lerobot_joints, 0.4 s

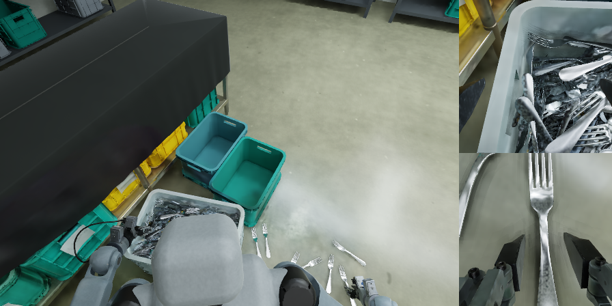R joints -109 44 42 56 37 1 -32, 72 -652 21, 42 0 -91, 1 -100 1, 39. L joints 105 -45 -56 -125 -44 36 7, 413 337 361, 77 -20 -61, -26 -97 -1, 101. Camera -107 -56 1471, 62 -4 -79, -10 -99 -3
{"right_j1.pos": -108.5, "right_j2.pos": 43.6, "right_j3.pos": 42.3, "right_j4.pos": 55.7, "right_j5.pos": 36.6, "right_j6.pos": 0.9, "right_j7.pos": -32.3, "right_grip.pos": 38, "left_j1.pos": 105.4, "left_j2.pos": -45.2, "left_j3.pos": -56.1, "left_j4.pos": -125.4, "left_j5.pos": -44.3, "left_j6.pos": 35.8, "left_j7.pos": 6.8, "left_grip.pos": 100}

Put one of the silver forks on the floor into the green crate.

{"right_j1.pos": -108.1, "right_j2.pos": 43.8, "right_j3.pos": 42.1, "right_j4.pos": 55.3, "right_j5.pos": 36.4, "right_j6.pos": 1.0, "right_j7.pos": -32.3, "right_grip.pos": 0, "left_j1.pos": 105.4, "left_j2.pos": -45.2, "left_j3.pos": -56.1, "left_j4.pos": -125.4, "left_j5.pos": -44.3, "left_j6.pos": 35.8, "left_j7.pos": 6.8, "left_grip.pos": 100}
